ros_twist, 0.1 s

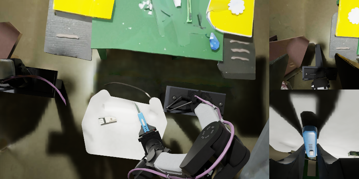R -134 -149 442, 20 6 -98, -49 87 -5, 21. L 276 361 833, 50 3 -86, 4 -100 -1, 87. Camera -1 2 1374, 2 -9 -100, 13 -99 9

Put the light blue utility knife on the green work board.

right_twist: {linear: {x: 0.003, y: -0.002, z: 0.099}, angular: {x: 0.02, y: -0.03, z: 0.00}}
right_gripper: {position: 0.000}
left_twist: {linear: {x: 0.000, y: 0.000, z: 0.000}, angular: {x: 0.00, y: 0.00, z: 0.00}}
left_gripper: {position: 0.087}
